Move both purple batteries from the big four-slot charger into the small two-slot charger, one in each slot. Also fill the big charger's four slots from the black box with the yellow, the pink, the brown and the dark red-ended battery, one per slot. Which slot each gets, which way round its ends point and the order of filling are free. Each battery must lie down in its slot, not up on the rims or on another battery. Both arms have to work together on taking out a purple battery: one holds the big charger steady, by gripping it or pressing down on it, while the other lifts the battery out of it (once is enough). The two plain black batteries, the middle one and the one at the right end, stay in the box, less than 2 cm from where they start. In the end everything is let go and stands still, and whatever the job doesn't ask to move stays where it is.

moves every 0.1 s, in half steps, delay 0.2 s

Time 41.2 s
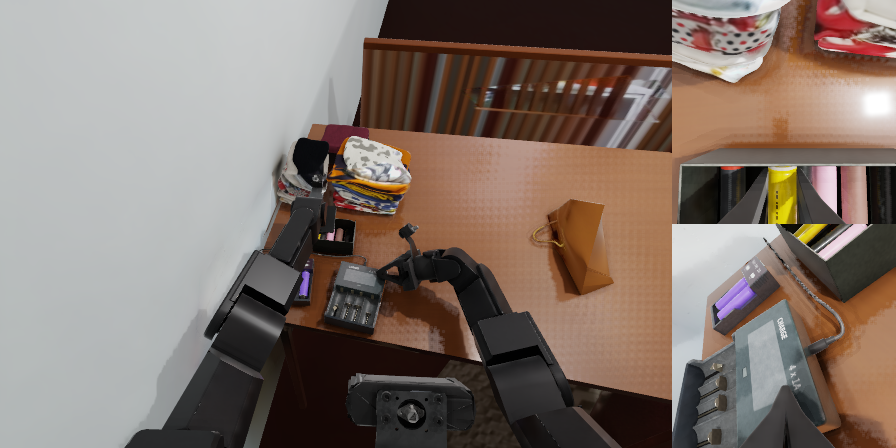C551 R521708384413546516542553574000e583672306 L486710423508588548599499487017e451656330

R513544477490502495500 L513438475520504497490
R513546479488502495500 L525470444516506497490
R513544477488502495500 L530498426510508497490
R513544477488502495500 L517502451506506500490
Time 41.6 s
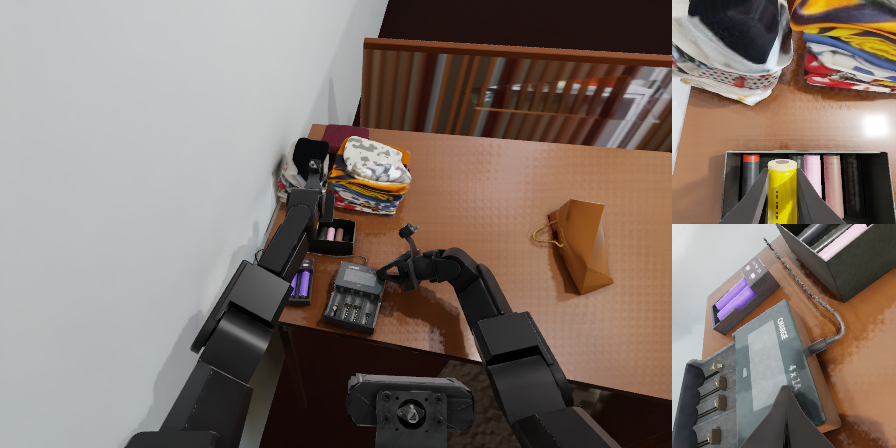C551 R521708384413546516542553574000e583672306 L486693422509579560599499486017e445661325

R513544477490500495500 L518490459510506499490
R513544477490500495500 L519486449512506499490
R513544479490502495500 L530498428512510497490
R513544479490502495500 L519512447506508500490
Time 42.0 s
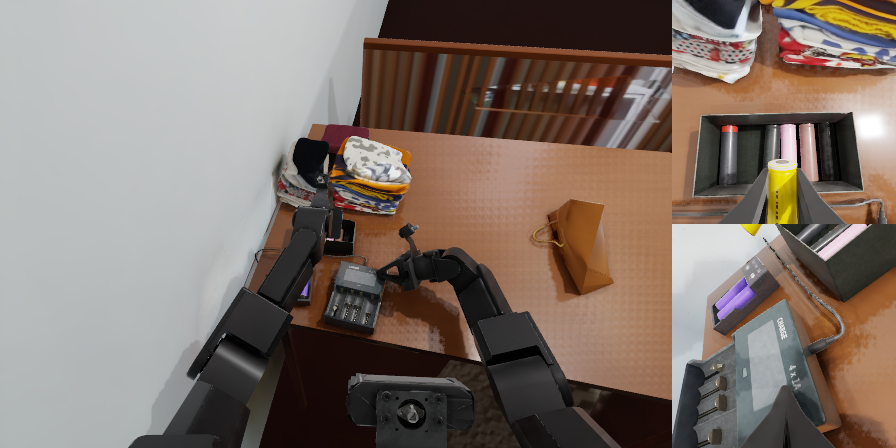C551 R521708384413547516542553574000e583672306 L491693411512576564599499483017e443670317

R513544477490502495500 L517510451508506500490
R513546477490502495500 L517504449514506499490
R513544477490502495500 L528512430514510497490
R513544477490500495500 L527530422510510499490
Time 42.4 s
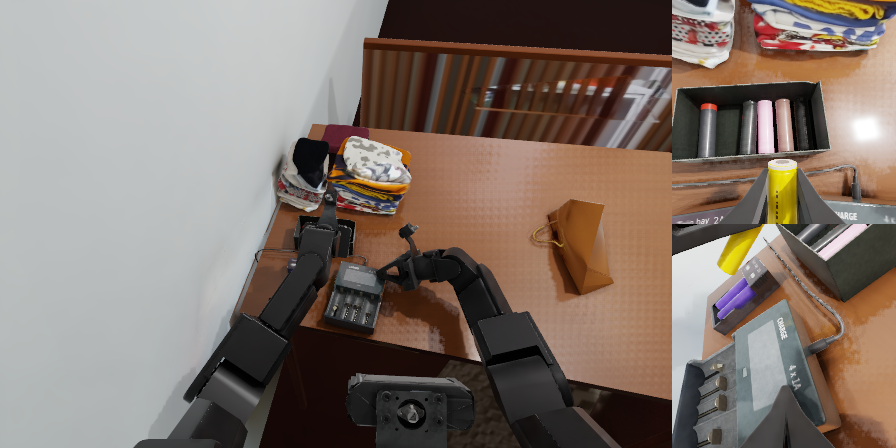C551 R521708384413547516542553574000e583672306 L496694401516572568598499479017e442676309

R513544477490500495500 L520522435510508499490
R513544479490502495500 L515514445508508498490e495528448
R513546479490502495500 L511510455508506500490e497524454
R513546477490502495500 L504508472
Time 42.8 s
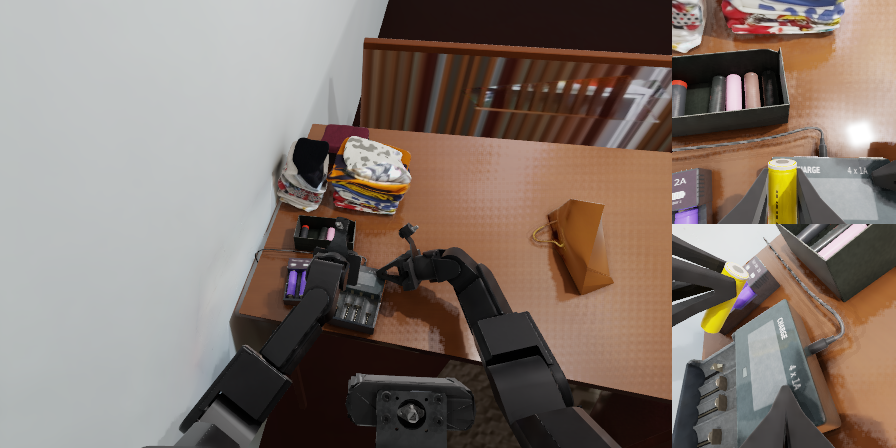C551 R521708384413547516542553574000e583672306 L502698390520567572596499474017e441682300

R513544477490502495500 L499510480504502498490
R513544479490502495500 L495512480
R513544477490502495500 L494518474502500498490
R513544477490500495500 L493520476
